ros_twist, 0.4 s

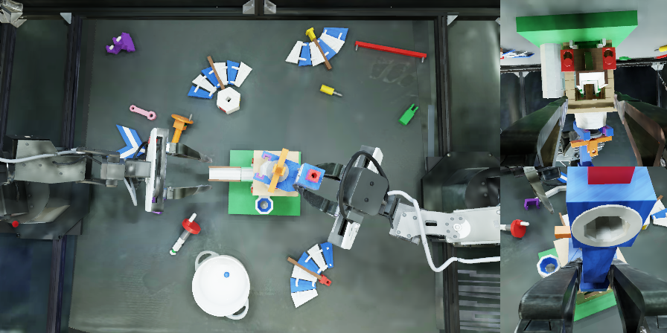R 28 -79 191, 30 81 -50, 94 -34 0, 20. L 42 92 102, -1 -87 -49, 100 -2 1, 43. Camera 2 -4 694, 9 2 -100, 1 -100 -2

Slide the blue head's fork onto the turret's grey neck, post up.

right_twist: {linear: {x: 0.004, y: 0.007, z: 0.005}, angular: {x: 0.01, y: -0.01, z: 0.00}}
right_gripper: {position: 0.000}
left_twist: {linear: {x: 0.000, y: 0.000, z: 0.000}, angular: {x: 0.00, y: 0.00, z: 0.00}}
left_gripper: {position: 0.044}
